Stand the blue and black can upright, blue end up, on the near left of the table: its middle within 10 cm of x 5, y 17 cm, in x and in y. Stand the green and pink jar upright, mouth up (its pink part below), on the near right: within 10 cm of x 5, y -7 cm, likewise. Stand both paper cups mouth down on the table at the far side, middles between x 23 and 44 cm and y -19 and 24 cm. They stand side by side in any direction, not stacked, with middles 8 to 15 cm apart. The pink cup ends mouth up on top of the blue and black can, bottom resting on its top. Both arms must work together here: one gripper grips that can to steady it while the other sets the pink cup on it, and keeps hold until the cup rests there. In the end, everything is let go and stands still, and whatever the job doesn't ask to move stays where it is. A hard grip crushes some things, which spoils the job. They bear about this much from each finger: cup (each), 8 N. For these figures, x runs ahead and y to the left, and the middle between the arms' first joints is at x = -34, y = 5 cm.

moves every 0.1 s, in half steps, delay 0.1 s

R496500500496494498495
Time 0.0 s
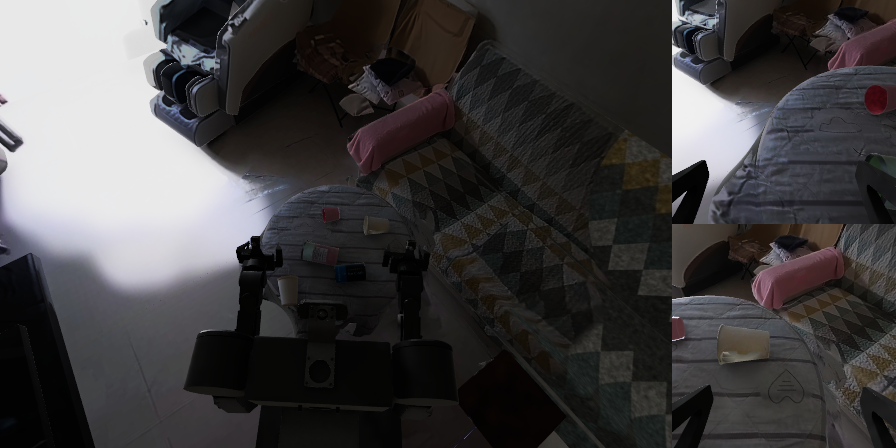C559 R555768386505537593600501494099e561778269 L437769390502538592600503496099e421778274

R492500500492490496495
R484498503488480491495
R474492507485470487500
R464488512485468485500
R459492512485468485500
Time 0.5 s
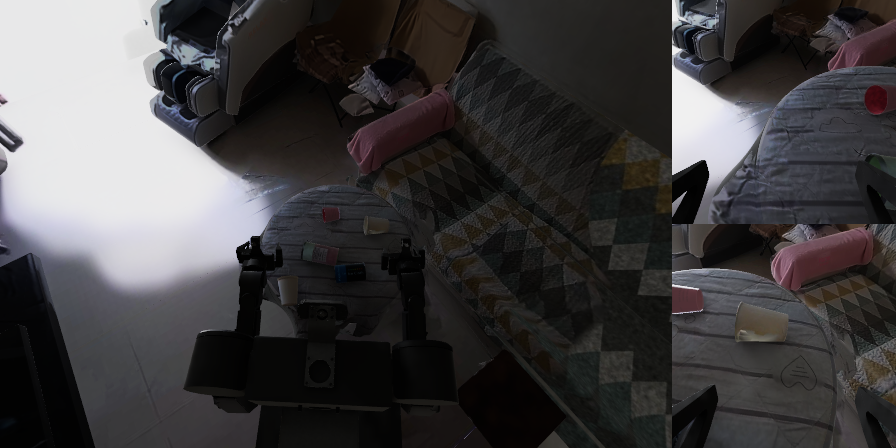C559 R550770386491550586599495513093e567776274 L437769390502538592600503496099e421778274

R442500511483466485500
R440506511483468481500
R433510513483468481500
R427512513483470483500
R454508510489482488500
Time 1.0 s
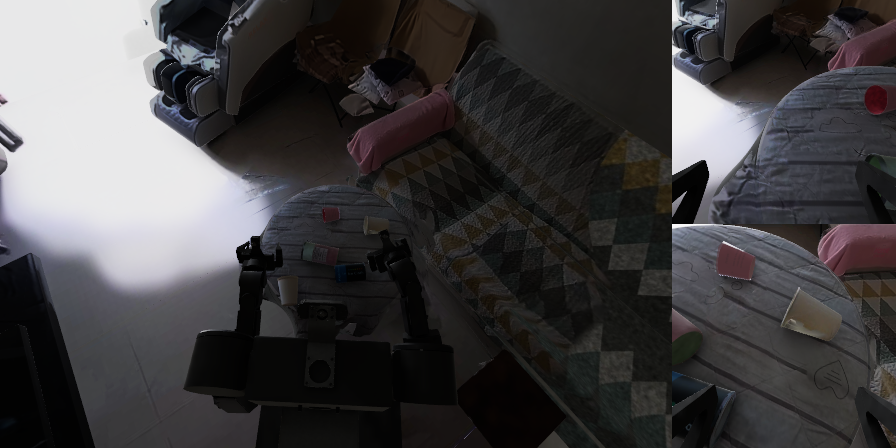C559 R533771387477565572589485542093e572773286 L437769390502538592600503496099e421778274

R452510510489482488500
R438516507485476485500
R441508513489478488500
R439508513489480488500
R428518507485478485500
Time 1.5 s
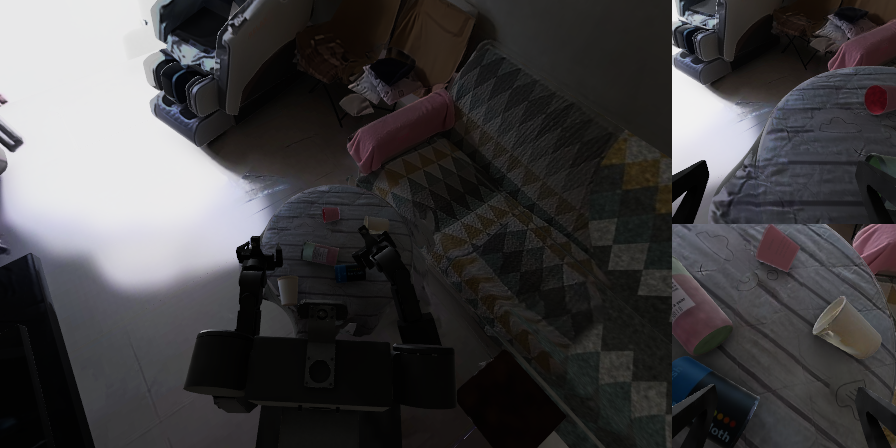C559 R522773388474575561579480558093e571771298 L437769390502538592600503496099e421778274

R430512509489480488500
R432510511489480488500e483482561
R432520507485478483500e485476569
R442514509489480484500
R438514511487480485500
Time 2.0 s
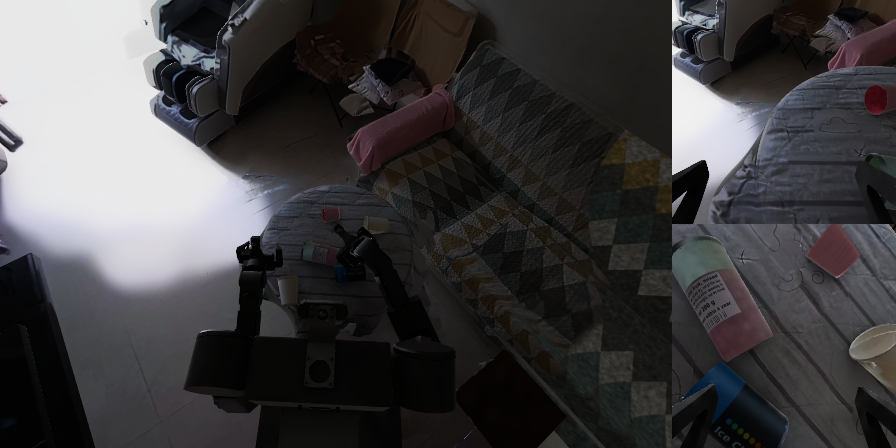C559 R507776390475583549565477573093e567767312 L437769390502538592600503496099e421778274

R430522507483476479500
R442512509489482486500
R446512508489484484500e483464561
R452520504485480479500e483456569
R466516512491484480500
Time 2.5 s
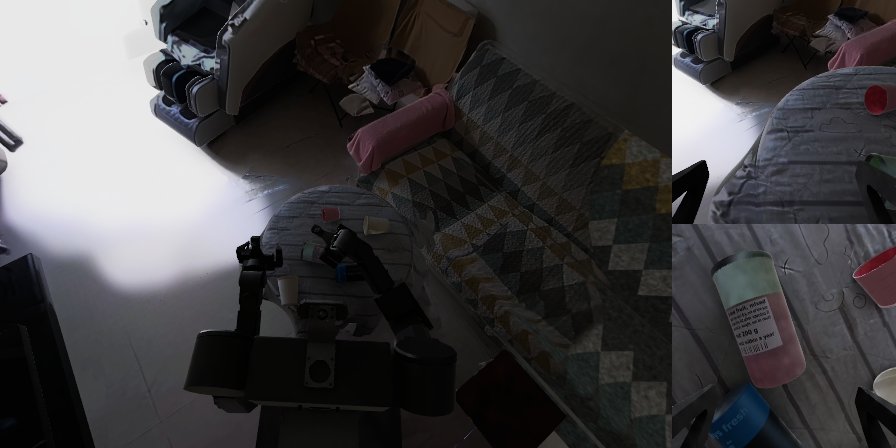C559 R493781390481592534546478586093e560761325 L437769390502538592600503496099e421778274

R472512511489488482500
R464518502485484481500
R460516504487484483500e487440567
R481510513493486478500
R488516509491488480500
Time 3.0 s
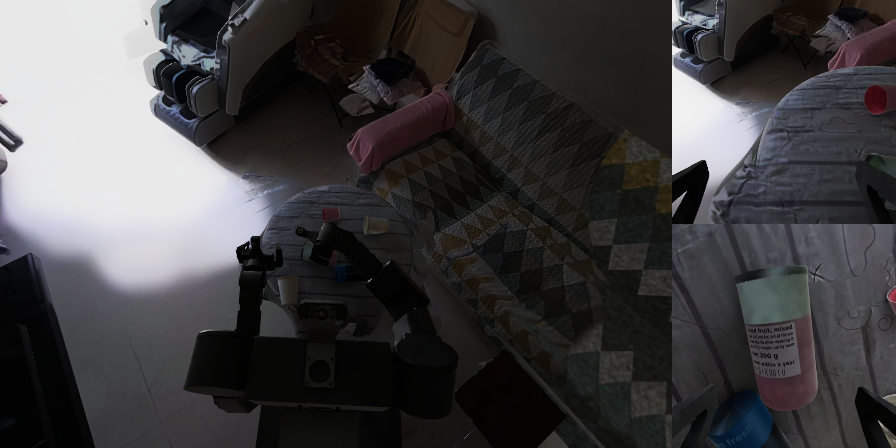C559 R486783391490597523532481593093e557750338 L437769390502538592600503496099e421778274

R492518506491490482500
R492514506493492484500e488448543
R488510505495492488500e486452537
R494510508497492488500
R494514504496496490500
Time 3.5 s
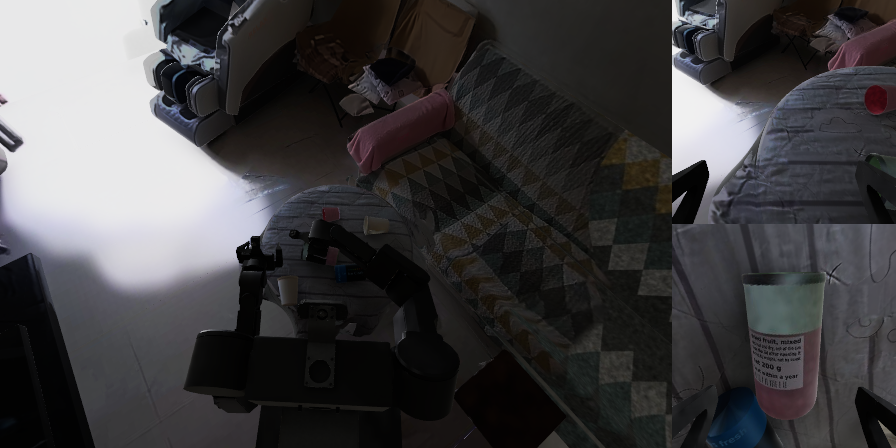C559 R485786392500599517524484596093e555739347 L437769390502538592600503496099e421778274

R492510502496498494500
R492502502e495478514
R498498504e501478514
R506496508
R506500504
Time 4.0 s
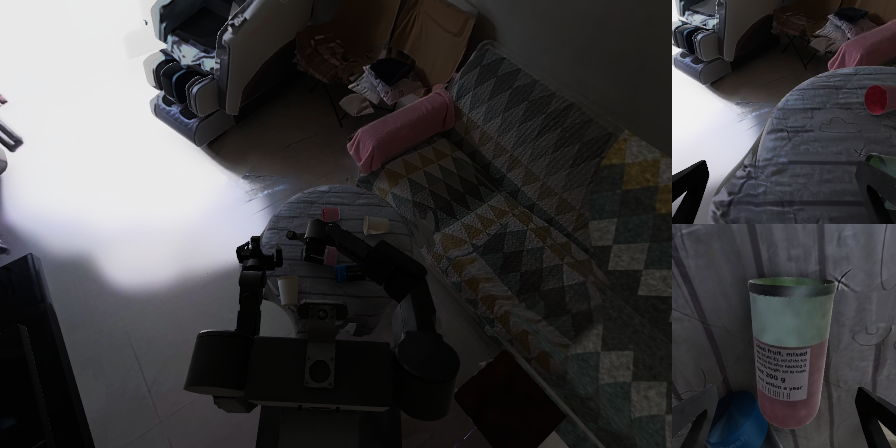C559 R483787392501599515521485597093e553737349 L437769390502538592600503496099e421778274

R506502504
R504502504
R506502504
R504500504
R504498504
R504500502
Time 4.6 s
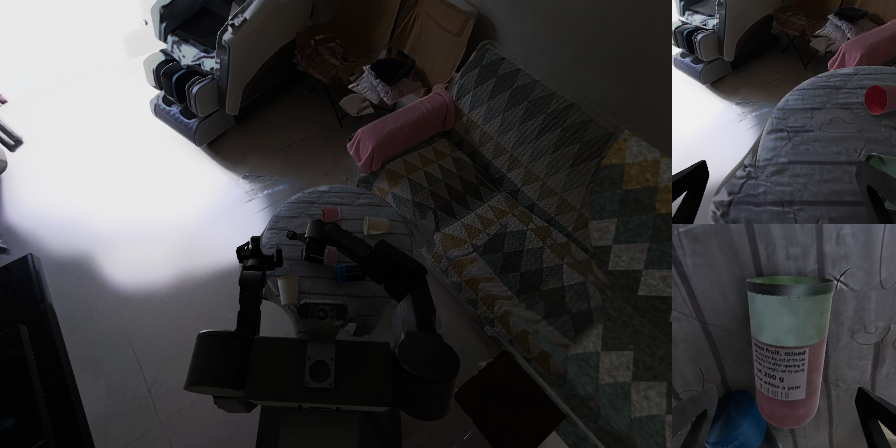C559 R483787392502599515521485597093e553736350 L437769390502538592600503496099e421778274

hold
hold
hold
hold
R502514502
R502530504
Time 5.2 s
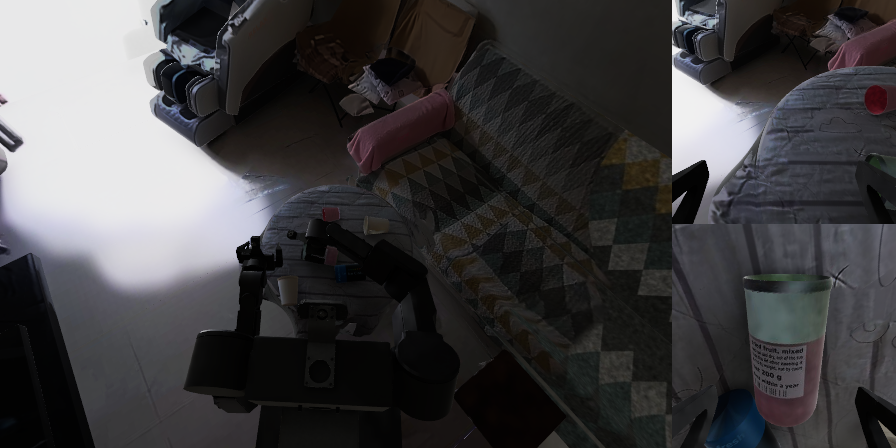C559 R483788392501599515521485597093e553736350 L437769390502539592600503496099e421778274

R508550506
R506560504e492490506
R504560498e488488509
R508552500
R502530510502500498495
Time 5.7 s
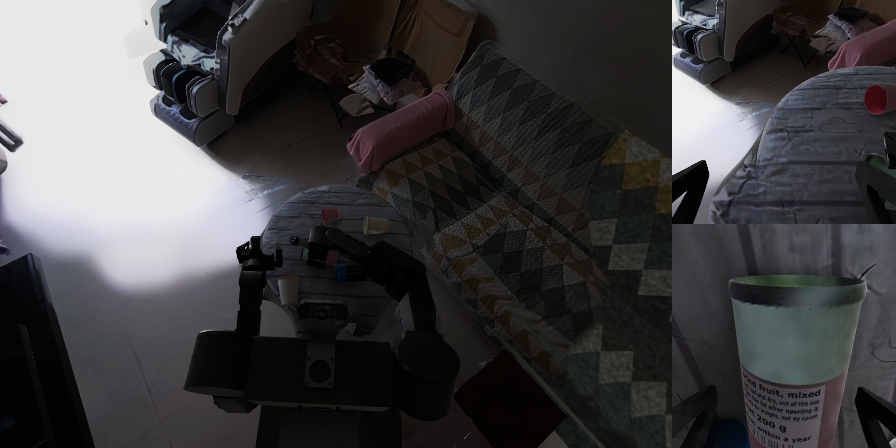C559 R485801394501599515522485597093e552735350 L437769390502539592600503496099e421778274

R498524506502500498495
R490516498500500500495
R486512495498498500495
R482506493498496502495e486492507
R482504493500496502495e488492507
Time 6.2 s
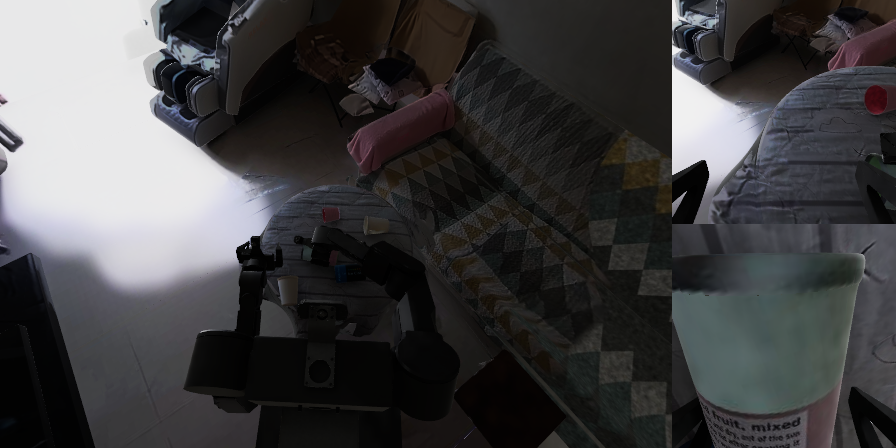C559 R487805395502599515523485596082e551735350 L437769390502539592600503496099e421778274

R486498497500496500495
R488494499500498500495
R488494499500498500495
R484496497500498502495
R486496497500498502495
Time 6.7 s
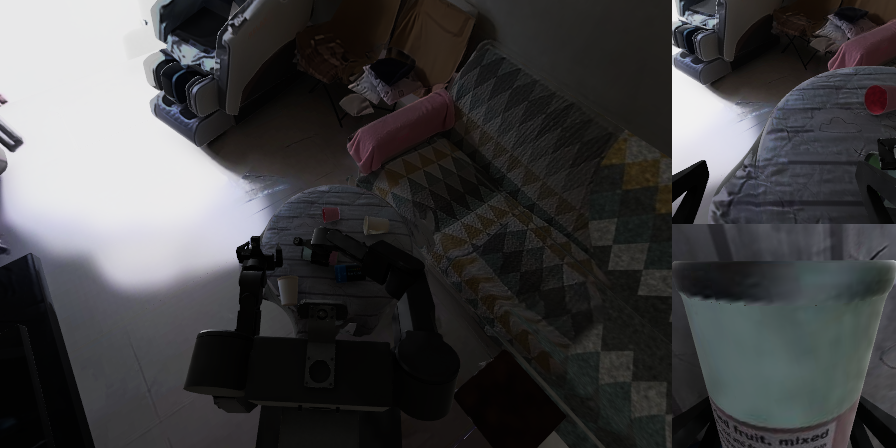C559 R486805395502599515522485596072e551734351 L437769390502539592600503496099e421778274

R490496496500500500495
R496498498500500500495
R496498498500500502495
R496498500500500502495
R498498500500500500495
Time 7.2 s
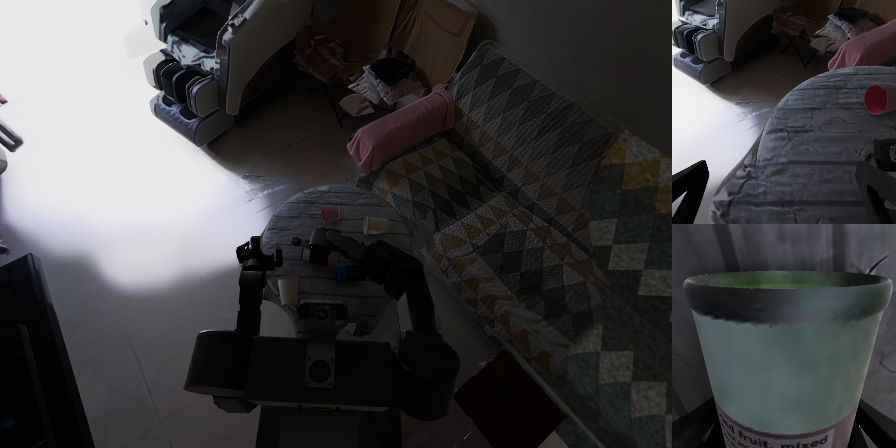C559 R485805395502599515522485596069e550734351 L437769390502539592600503496099e421778274

R498500500500500500509
R494488500
R494478500
R486456505
R476436507
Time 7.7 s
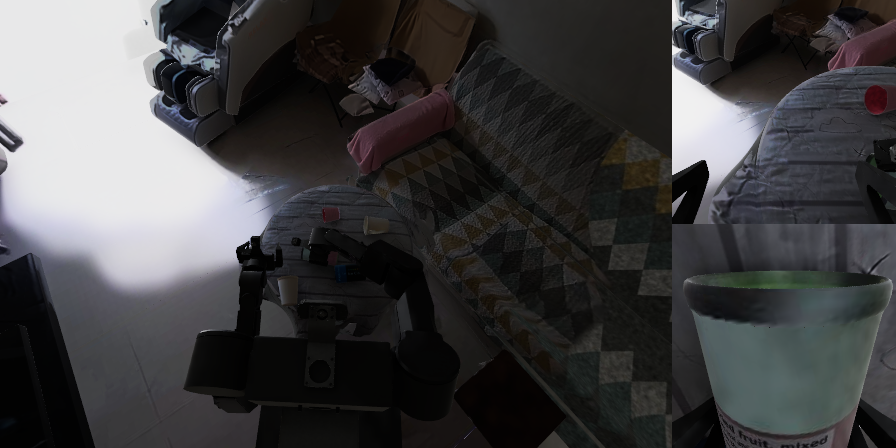C559 R485803394504599514521486597069e550733352 L437769390502539592600503496099e421778274

R474430511504500506500
R472438507502498506500e499460520
R482464501e499470516
R498484506506496498500
hold
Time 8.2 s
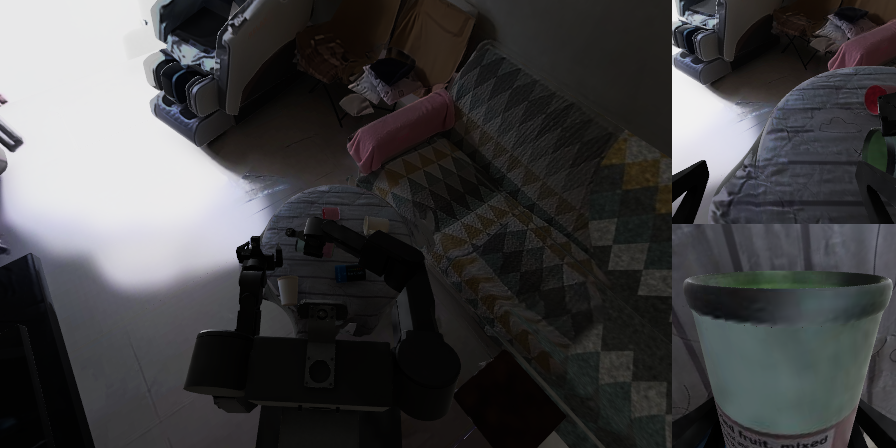C559 R481790397502599516522484596069e550727355 L437769390502539592600503496099e421778274

R500504494
R502506494
R502506494
R502506496
R504506498
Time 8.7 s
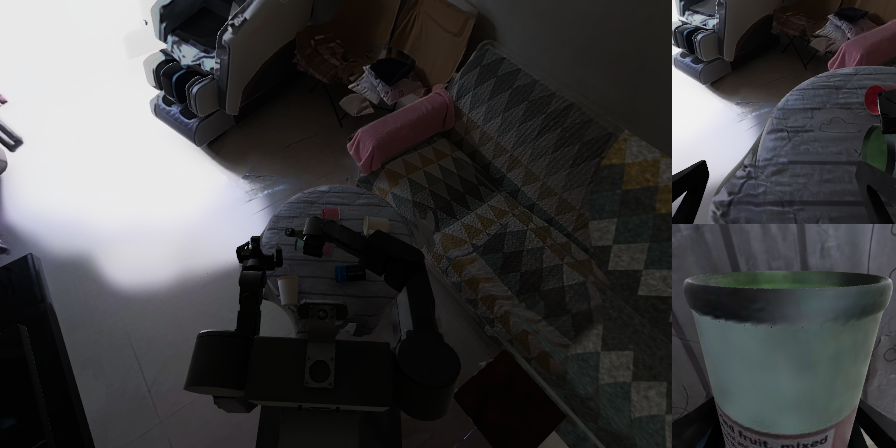C559 R481791396502599516522484596069e550727355 L437769390502539592600503496099e421778274

R504504500
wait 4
R506494498504498504500
R510488498510496510500
R524474495515494521500
R536464494519494529500e597496482
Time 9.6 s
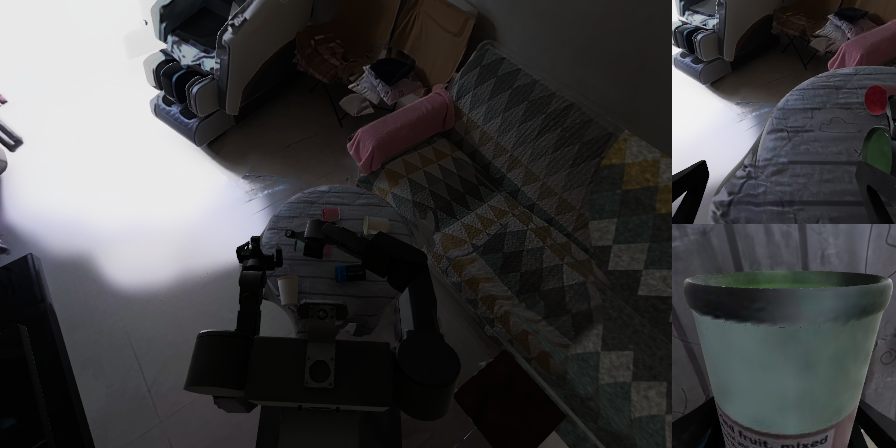C559 R481789395494597522519480596069e557728353 L437769390502539592600503496099e421778274

R550450492520494535500e615494471
R553442488520492535500
R555440483516494537500
R559438481512494540500
R565442485512498540500
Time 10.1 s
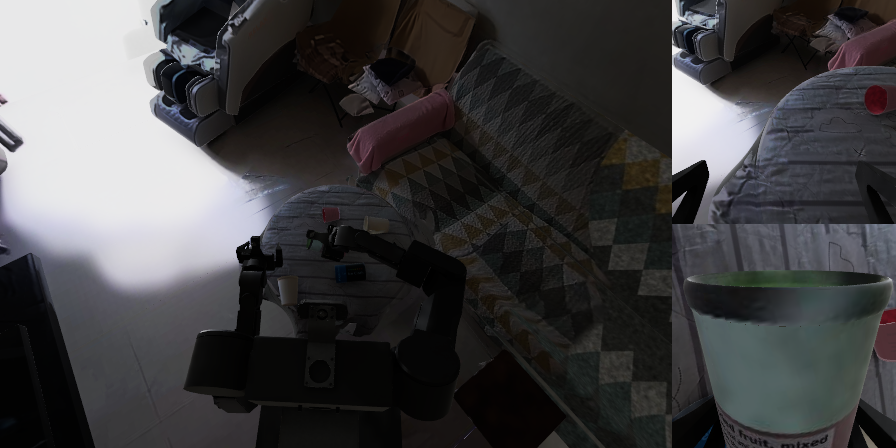C559 R493779392462586534522473594069e581728344 L437769390502539592600503496099e421778274

R571448487510500536500
R551466488505500524500
R550470490505502526500
R553464488506500536500
R558478489503502524500
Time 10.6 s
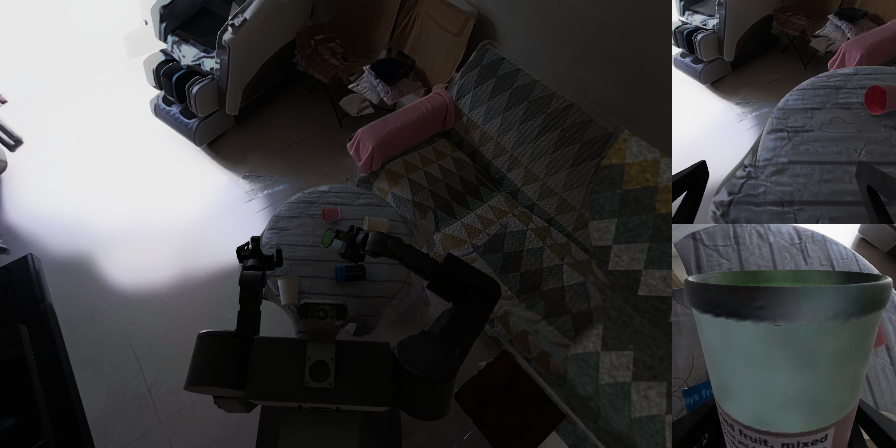C559 R505770387437569537527475593069e600727330 L437769390502539592600503496099e421778274

R570488497503508522500e553502436
R558482489506504536500e549506430
R552494494503506522500
R566508497503508518500
R556500495508504536500
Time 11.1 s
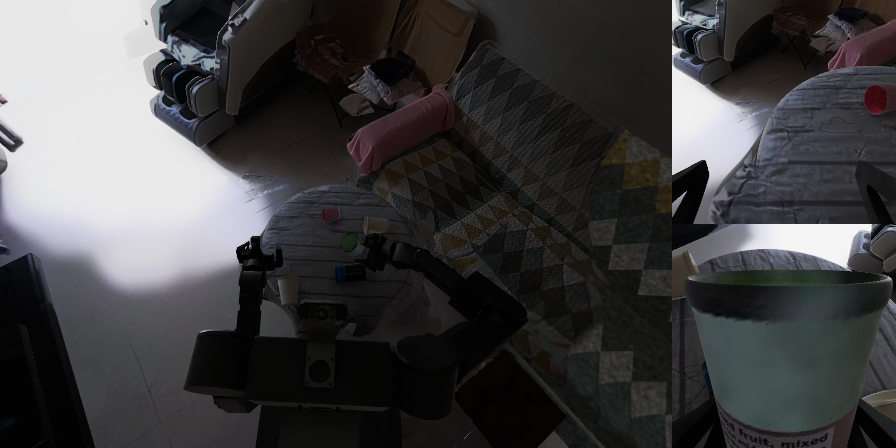C559 R516769383423551539533479592069e612728316 L437769390502539592600503496099e421778274

R576528493502510536500
R592556498497514530500
R574554501500512534500
R564556503502514534500
R558566505500514534500
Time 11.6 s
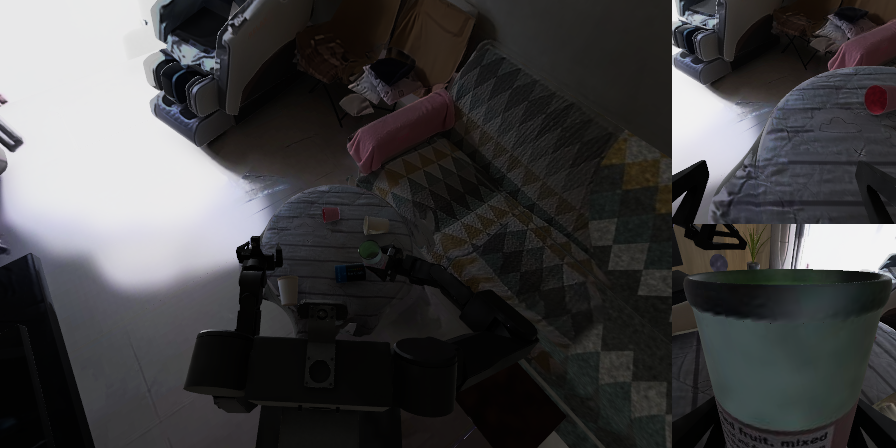C559 R529777378412519543542490590069e615732306 L437769390502539592600503496099e421778274

R546564506497514532500
R525546515499512518500
R515536513501508512500
R515526513503506512500
R513534511498506508500
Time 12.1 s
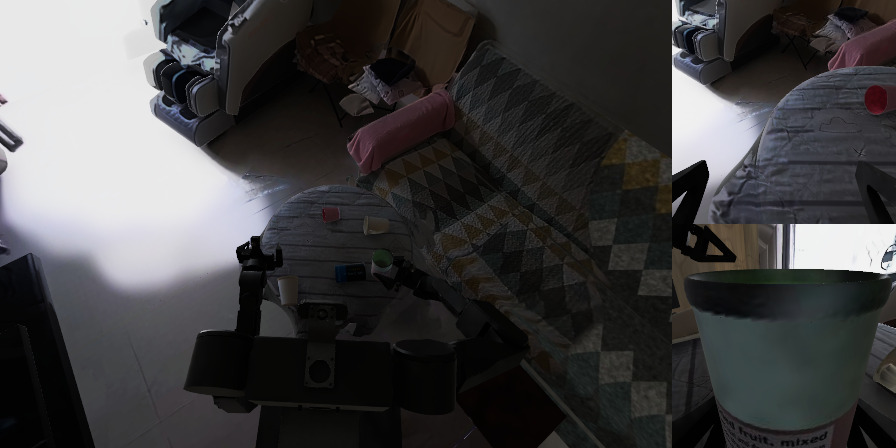C559 R535787377412502547547498588069e611738304 L437769390502539592600503496099e421778274

R508524508498504504500
R506520510e488518499
R504518510e488516499
R505516514498506502500
R505510514
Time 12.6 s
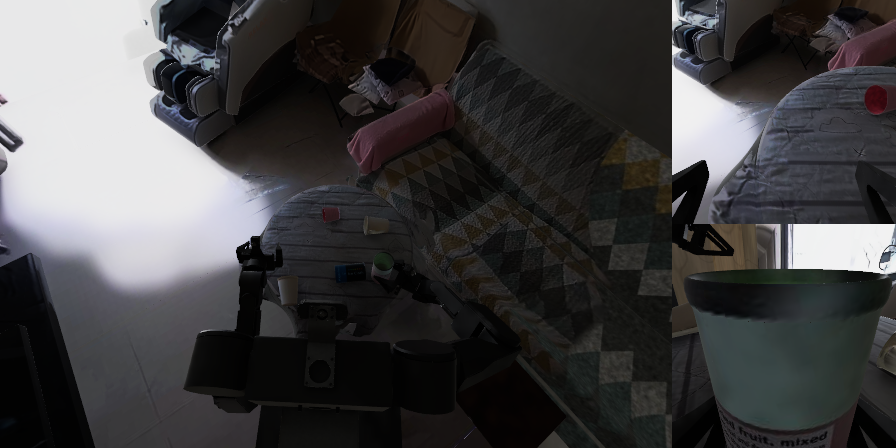C559 R535793376412501548548501588069e609742304 L437769390502539592600503496099e421778274

R507510512
R505512512
R502512510
R502508510
R502504508
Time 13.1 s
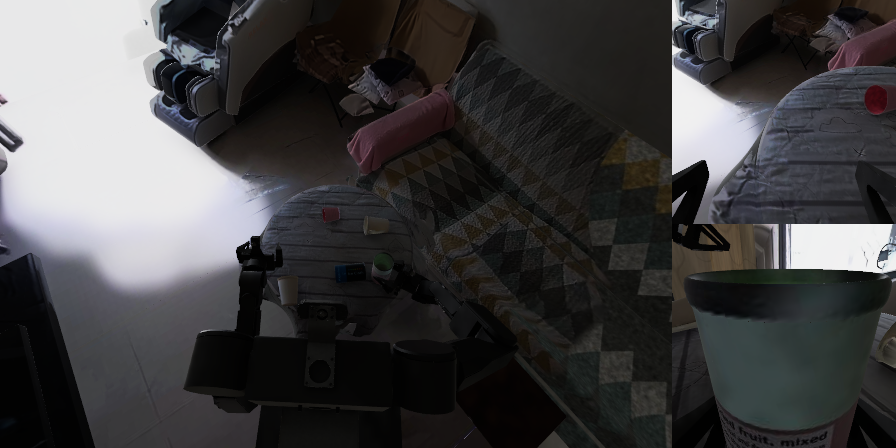C559 R536795377412501548548501588069e608743305 L437769390502539592600503496099e421778274

R502502508
R502502508
R502502508
R502502508
R502502508
R502502506
